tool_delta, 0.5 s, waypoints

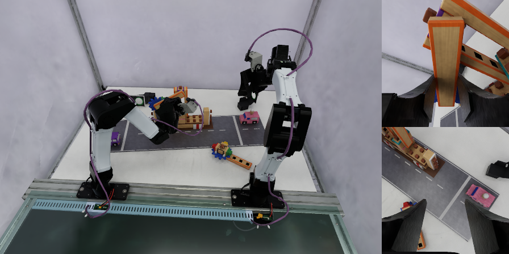R 224 545 803, -54 54 64, 78 4 62, 61. L -107 637 853, 7 -8 99, 49 87 3, 31. Camera 819, -1 69 73, 100 1 0

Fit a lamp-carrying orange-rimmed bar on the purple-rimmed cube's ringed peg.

R442517458471492518499 L499500497500501497469
